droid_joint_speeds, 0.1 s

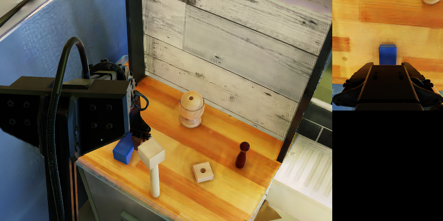R joints 32 29 12 0 44 25, 302 188 50, 4 1 -100, 12 -99 0, 47. Camera 3 -112 667, 50 35 -79, 58 -82 0

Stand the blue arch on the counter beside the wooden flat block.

[0.02, 0.13, -0.04, -0.03, -0.06, 0.03, 0.17]
